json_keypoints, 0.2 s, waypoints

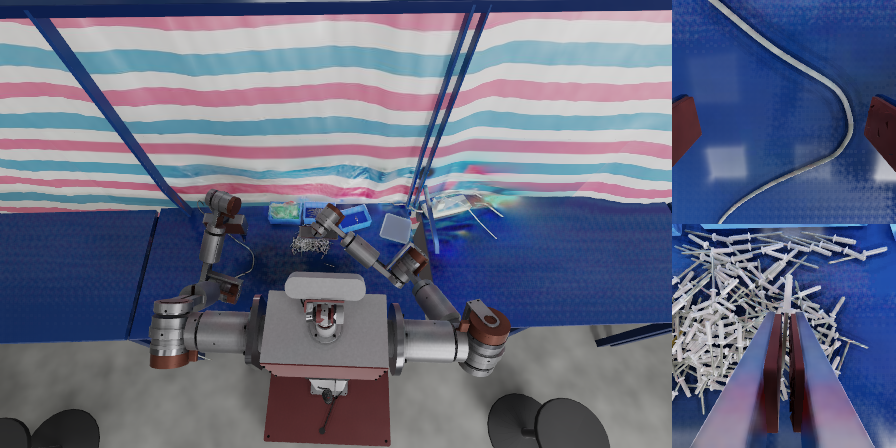R 506 66 73, 39 5 -92, 2 -100 -5, 3. L 460 422 107, -2 0 -100, -1 -100 0, 84. Camera -176 -26 1421, 48 1 -88, 4 -100 1
{"right": {"points": [459.4, 59.8, 183.4, 505.5, 77.5, 73.4, 506.0, 54.5, 72.3]}, "left": {"points": [463.1, 421.2, 227.0, 460.0, 369.8, 106.8, 460.7, 473.8, 107.2]}}

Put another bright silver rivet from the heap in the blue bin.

{"right": {"points": [463.5, 54.2, 188.2, 509.8, 71.5, 78.4, 510.3, 51.5, 77.2]}, "left": {"points": [463.1, 421.3, 227.0, 460.2, 369.8, 106.8, 460.8, 473.8, 107.2]}}
